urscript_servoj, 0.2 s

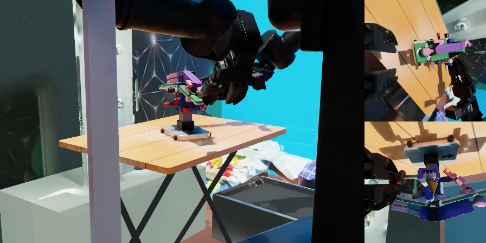R joints -56 -47 98 -75 44 -24 -31, 440 -54 107, 31 91 -26, 8 25 96, 8. L joints -29 62 -107 -146 51 6 71, 177 69 131, 64 -29 -71, -42 -91 0, 35. Camera -696 858 311, 78 -60 -20, -61 -79 0
servoj([-0.9749, -0.8137, 1.7033, -1.3069, 0.7752, -0.4134, -0.5490]) # right
rq_move(229) # right
servoj([-0.5042, 1.0788, -1.8665, -2.5421, 0.8886, 0.1130, 1.2366]) # left
rq_move(145) # left

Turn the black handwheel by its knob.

servoj([-0.9745, -0.8265, 1.7047, -1.3129, 0.7804, -0.4235, -0.5628]) # right
rq_move(255) # right
rq_move(142) # left
